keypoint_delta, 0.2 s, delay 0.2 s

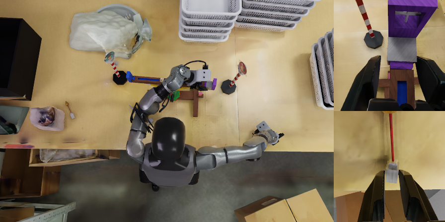R 542 1317 143, 47 88 2, 75 -41 52, 16. L 173 1100 362, 74 67 -8, -11 0 -99, 41. Camera 1340, 0 98 22, 100 0 0

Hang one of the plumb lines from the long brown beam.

R487493505501496477498501458 L500500500500500495501500504
